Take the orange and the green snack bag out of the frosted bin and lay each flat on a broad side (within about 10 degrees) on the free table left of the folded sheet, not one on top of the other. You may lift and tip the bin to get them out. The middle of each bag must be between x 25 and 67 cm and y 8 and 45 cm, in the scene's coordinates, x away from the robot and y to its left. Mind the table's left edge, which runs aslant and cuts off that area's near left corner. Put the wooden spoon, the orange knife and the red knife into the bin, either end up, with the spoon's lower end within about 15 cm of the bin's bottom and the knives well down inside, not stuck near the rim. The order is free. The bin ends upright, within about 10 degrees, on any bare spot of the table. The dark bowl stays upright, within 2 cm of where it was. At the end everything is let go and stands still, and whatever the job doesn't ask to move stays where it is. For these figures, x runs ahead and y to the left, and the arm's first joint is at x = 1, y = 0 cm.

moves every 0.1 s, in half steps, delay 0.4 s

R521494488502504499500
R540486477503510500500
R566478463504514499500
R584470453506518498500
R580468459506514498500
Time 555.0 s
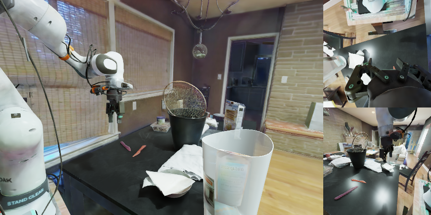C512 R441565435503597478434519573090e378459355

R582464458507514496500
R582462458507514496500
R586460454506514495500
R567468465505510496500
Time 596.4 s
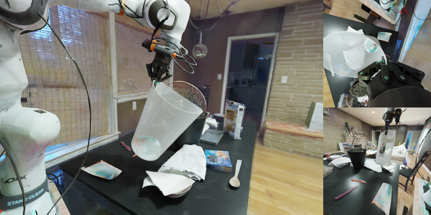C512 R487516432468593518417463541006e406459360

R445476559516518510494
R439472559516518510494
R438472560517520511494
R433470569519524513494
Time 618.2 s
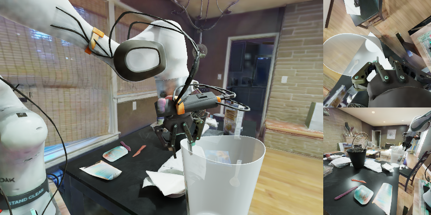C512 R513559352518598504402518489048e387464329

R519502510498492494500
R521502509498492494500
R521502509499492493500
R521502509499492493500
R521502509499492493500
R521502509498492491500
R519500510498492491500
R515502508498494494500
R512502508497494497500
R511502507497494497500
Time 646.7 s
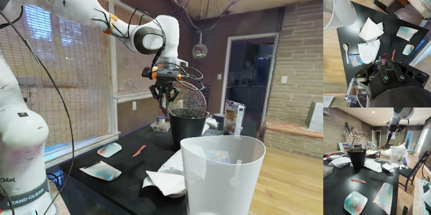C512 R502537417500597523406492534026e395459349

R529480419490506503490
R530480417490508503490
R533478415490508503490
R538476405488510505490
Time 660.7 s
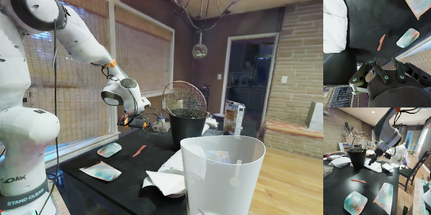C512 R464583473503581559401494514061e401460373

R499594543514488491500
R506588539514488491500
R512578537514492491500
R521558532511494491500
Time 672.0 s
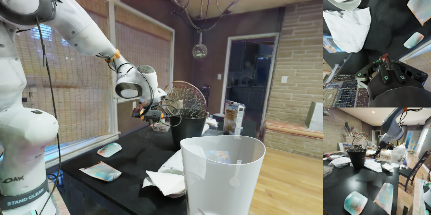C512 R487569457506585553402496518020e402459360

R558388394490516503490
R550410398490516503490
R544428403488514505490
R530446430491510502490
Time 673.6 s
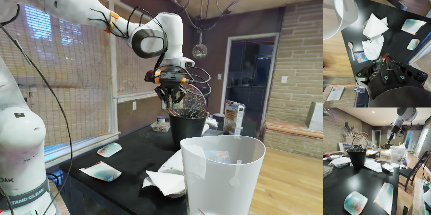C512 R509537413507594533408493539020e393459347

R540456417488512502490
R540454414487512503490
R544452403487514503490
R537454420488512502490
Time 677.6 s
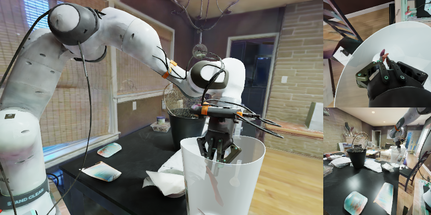C512 R535574350478592467430509571020e436474378

R502532490505504496490
R505520493506504495490
R506514495509504495490
R505510496509504495490
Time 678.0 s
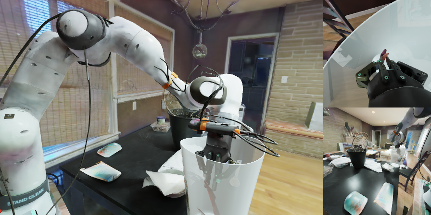C512 R534586349477590464429510570020e439478381

R505508496509504495490
R503508495509504495490
R505510496508504494490
R506510495508504494490
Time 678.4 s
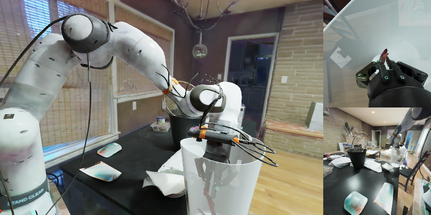C512 R534590348476590463429510569020e441479382

R505504496508504494526
R505498496509504495526
R503494497509504495526
R505492496509504495518
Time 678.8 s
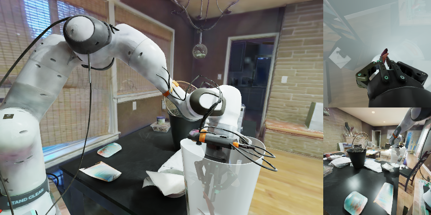C512 R534592348477590463429510569020e441480382

R505492496509504495508
R505492496509504495500
R505492496509504495500
R505492496509504495500
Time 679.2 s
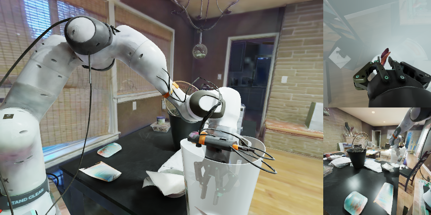C512 R534594348477590463429510569041e442481382

R503490497507504496500
R503488500507502496500
R501486504
R499488508
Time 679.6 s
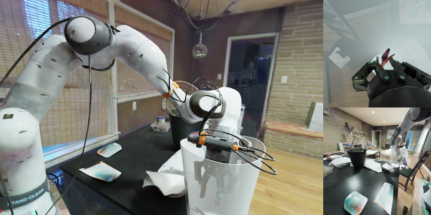C512 R534594348477590464429510570045e442481382

R498490507
R497492505
R497492505
R497492505
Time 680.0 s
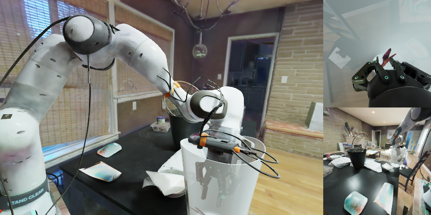C512 R535594347477591466431510572045e442480381

R497492505
R497492505
R495492504
R495492504
R496494501
R496496501
R496498501
R496500501
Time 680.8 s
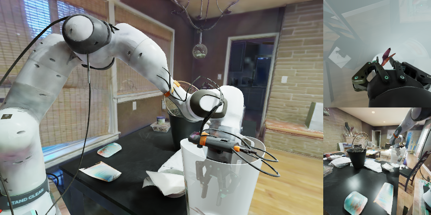C512 R535593347478592466431510572045e442480380

R496500501
R494500499
R494498499
R494498499
R496498501
R496498501
R496498501
R496472501
R497446503
R498406504
R498374504500498500500
R501346502500498500500
R501330502500498497500
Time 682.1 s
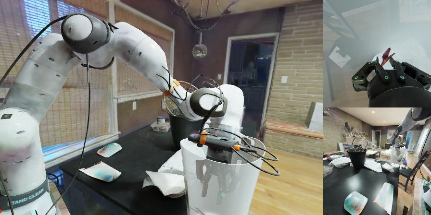C512 R535592348479592467431510572045e441479380

R503328503500498497500
R504332505502496496500
R511350519502496496500
R521370535503496495500
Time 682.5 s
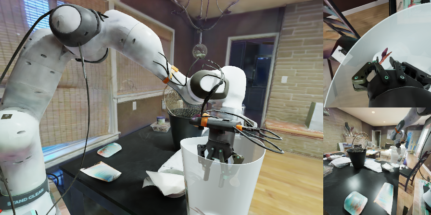C512 R536577349480593470432509572045e436474376

R531404555503498495500
R539434572505498493500
R541458578506498495500
R544474581505500496500
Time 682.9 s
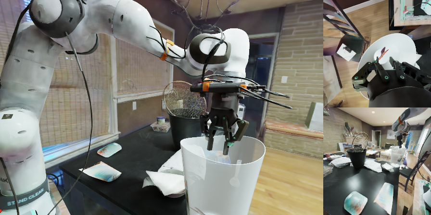C512 R538553352485596475432508573045e430469372

R550482581505502496500
R555486584503502495500
R545492566
R546494568500504497500
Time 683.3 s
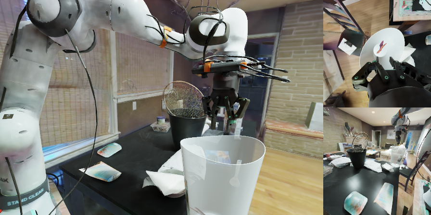C512 R542541361492598481431508572045e428469372

R548496572502504496500
R554494583506504495500e546538524
R544496565503504497500e542534519
R548508564503504495500
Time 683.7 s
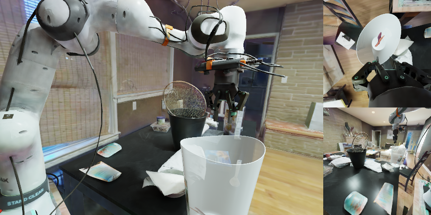C512 R549538374497599486430507572045e432471375

R551520564506504492500
R555528572508504491500
R560544575509504489500
R562556574511502488500
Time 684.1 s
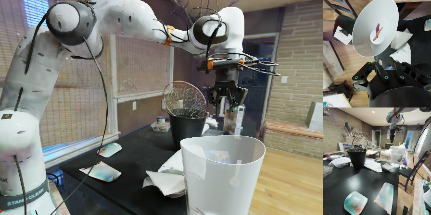C512 R554537384500600491431507572045e434473377

R563566572513502487500
R547554550508502491500
R541560546508504491500
R540566548509504489500
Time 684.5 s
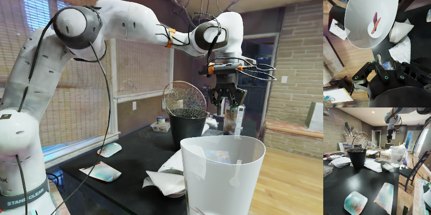C512 R560540395506600498431505573045e437476379

R541576555512502490500
R531570547509502492500
R531574547509502492500
R537576550512502490500
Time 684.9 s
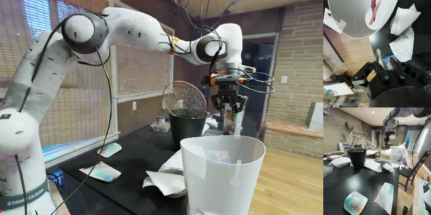C512 R567546402512599504432506573045e440478381

R539582556514500488500
R532572544511500491500
R533576546508498491500
R535578549509496489500
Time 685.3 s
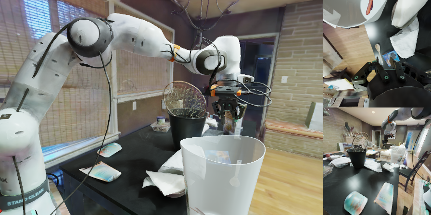C512 R571554409518598510433504574045e441480383

R539582556513496487500
R533574546509496489500
R533578543509496489500
R536580546509494489500
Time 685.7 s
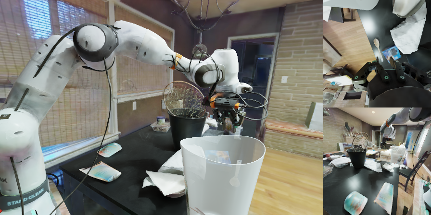C512 R576563416524596517435503576045e444483384

R540588550513494487500
R532574538508494491500
R534582531507496489500
R537588526508496488500
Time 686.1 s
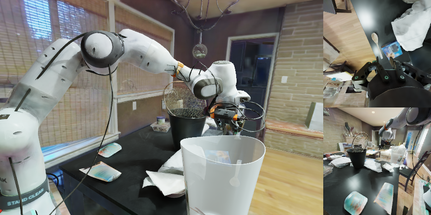C512 R582572424530592524435501576045e447488386

R540592526510496487500e544560497
R539604512511494488500e549566490
R538610502511494488500
R536606493509494489500
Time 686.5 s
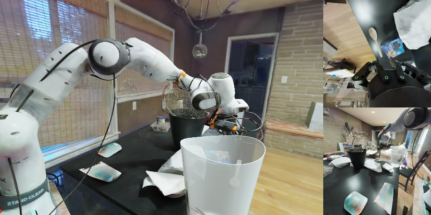C512 R585581429535589529435500576045e451492387

R536602490507494489500
R533594493505494491500
R531586497505496493500
R527566501503496495500
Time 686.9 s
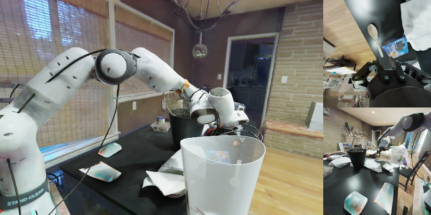C512 R589593429540585535435499576045e455498385

R525558505502494496500
R523552509501494494500
R522550510499494496500
R521550509500496497500
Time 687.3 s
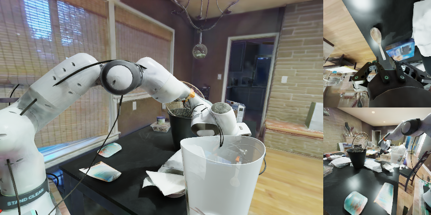C512 R592605426543582538435499576045e460505383

R518546509
R516544507
R515542508497494497500
R515542508497494497500
